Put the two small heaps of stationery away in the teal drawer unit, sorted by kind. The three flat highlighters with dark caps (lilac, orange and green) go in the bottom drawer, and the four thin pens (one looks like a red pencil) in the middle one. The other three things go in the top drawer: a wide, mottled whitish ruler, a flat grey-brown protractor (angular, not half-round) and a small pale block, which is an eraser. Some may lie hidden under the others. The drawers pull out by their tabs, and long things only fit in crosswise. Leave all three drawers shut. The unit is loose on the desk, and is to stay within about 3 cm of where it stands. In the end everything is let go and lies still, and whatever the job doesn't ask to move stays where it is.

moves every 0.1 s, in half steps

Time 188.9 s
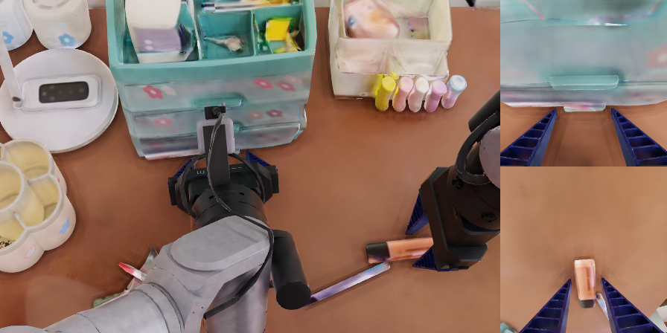C564 R551718323483599497510499401043e598630271 L488717358490557582599500512074e455639262

hold
hold
hold
R500500500500500500460 L502500500502502500466
R500500500500500500460 L502500500502502500466
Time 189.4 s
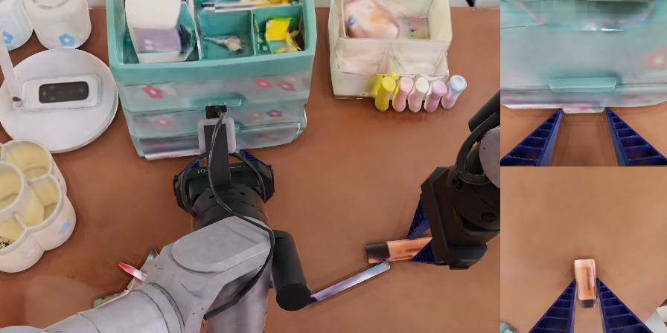C564 R551718323483599497510499401025e598630271 L488716358491556582599500511058e455639262

R500500500500500500472 L500504498500500500479
R500500500500500500479 L500504498500500500485
R500500500500500500479 L500502498500500500485
R500500500500500500479 L500502498500500500485
R498470500 L503502480494500499490
R496440499 L504502462490500498490
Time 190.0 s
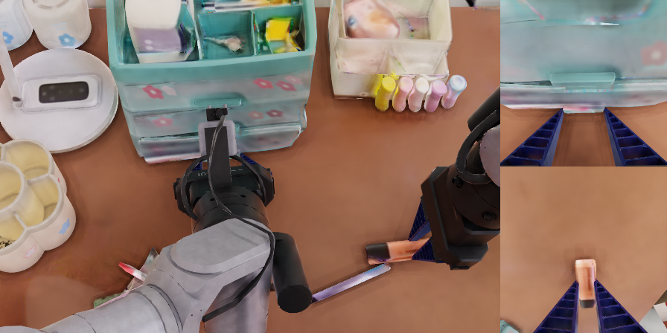C564 R551715323483599497510499401022e599629271 L489716356491558581599501511056e453639262

R464418510512498502490 L507502444484500497490
R431414514522498502490 L510502433480500497490
R425428512522496504490 L511502427480500497490
R440444508520496503490 L511502427480500497490
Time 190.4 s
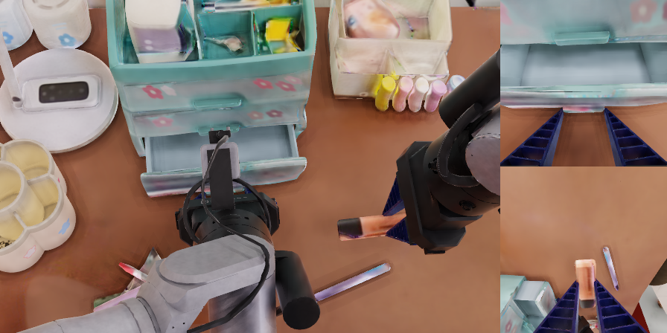C564 R539700325482598510511512401022e601625272 L490716342491568573599501511056e446638262

R462466506512498502490 L510502439484500497490
R473478503508498501490e492508501 L508500453486500498490
R489490502e494510497 L506500466490500498490
R494496497 L504500478e493508491
